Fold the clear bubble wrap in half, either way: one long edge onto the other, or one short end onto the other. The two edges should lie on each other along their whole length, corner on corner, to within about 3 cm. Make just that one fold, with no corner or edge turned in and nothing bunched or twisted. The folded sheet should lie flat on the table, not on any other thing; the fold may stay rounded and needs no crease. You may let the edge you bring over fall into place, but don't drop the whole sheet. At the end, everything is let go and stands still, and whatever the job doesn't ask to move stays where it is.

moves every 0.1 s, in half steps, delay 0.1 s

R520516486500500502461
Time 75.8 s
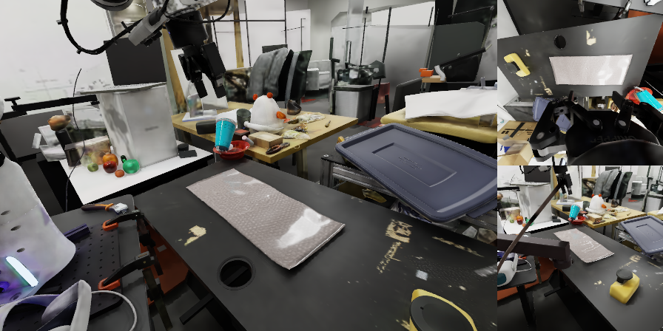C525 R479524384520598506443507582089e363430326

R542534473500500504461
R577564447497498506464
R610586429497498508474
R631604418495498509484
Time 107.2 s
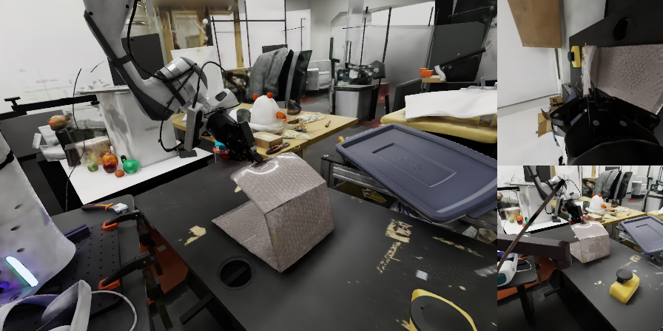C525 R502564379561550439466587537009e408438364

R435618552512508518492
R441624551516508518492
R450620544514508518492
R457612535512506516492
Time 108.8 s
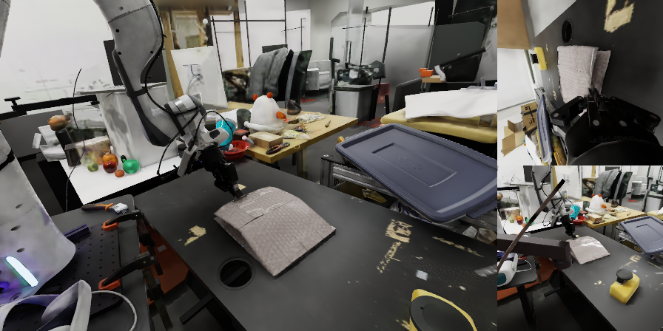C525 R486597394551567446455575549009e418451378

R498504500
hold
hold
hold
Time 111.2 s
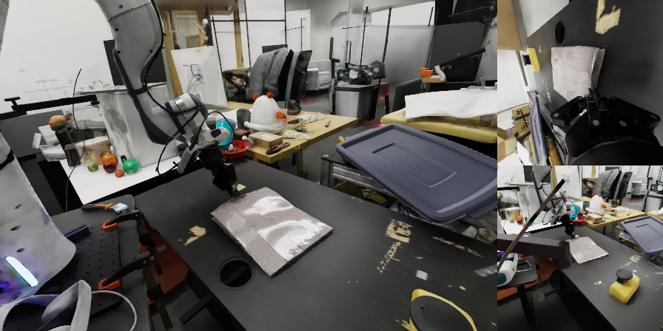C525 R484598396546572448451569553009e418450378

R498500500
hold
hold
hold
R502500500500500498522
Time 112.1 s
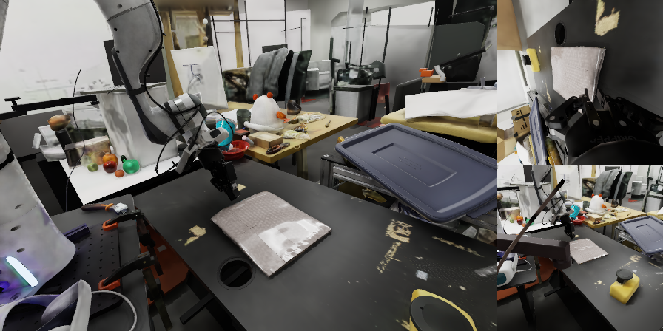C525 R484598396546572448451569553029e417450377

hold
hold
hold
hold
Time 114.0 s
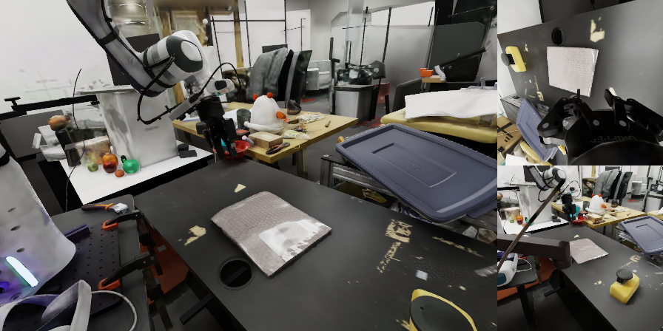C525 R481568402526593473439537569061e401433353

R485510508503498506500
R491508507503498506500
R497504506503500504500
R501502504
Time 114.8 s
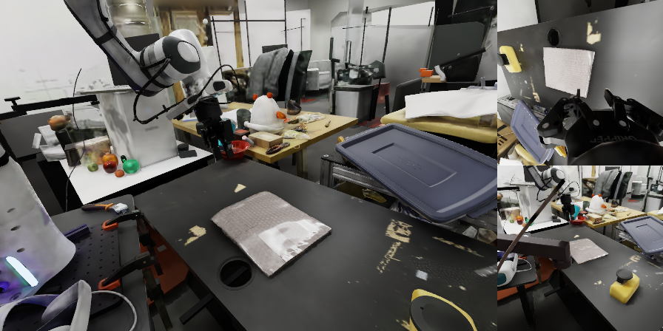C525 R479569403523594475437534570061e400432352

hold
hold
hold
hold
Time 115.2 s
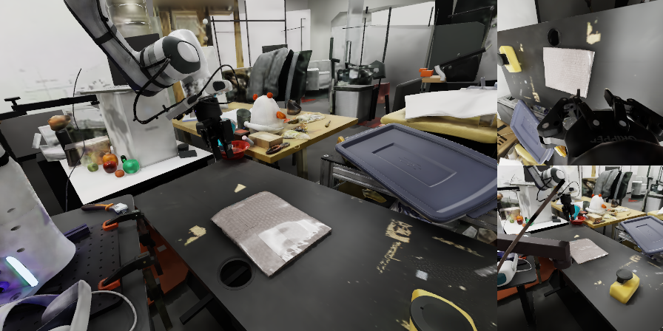C525 R479569403523594475437534570061e400432352

hold
hold
hold
hold
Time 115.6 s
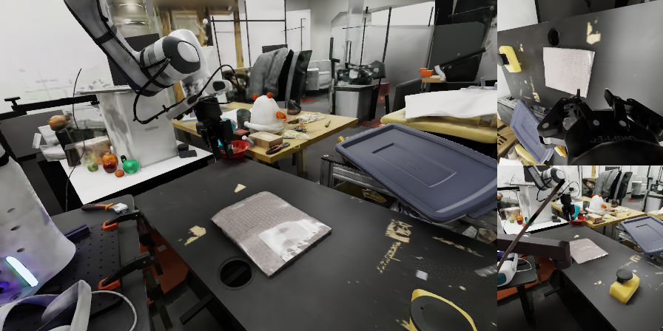C525 R479569403523594475437534570061e400432352

hold
hold
hold
hold
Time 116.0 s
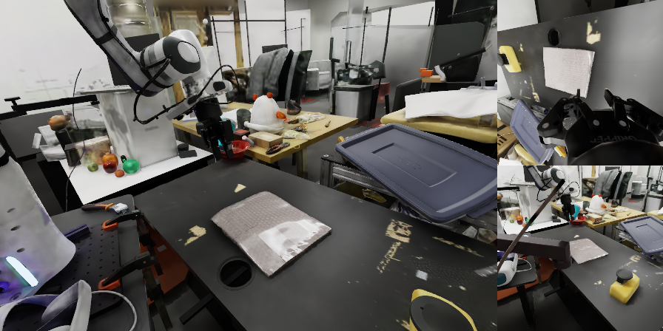C525 R479569403523594475437534570061e400432352

done
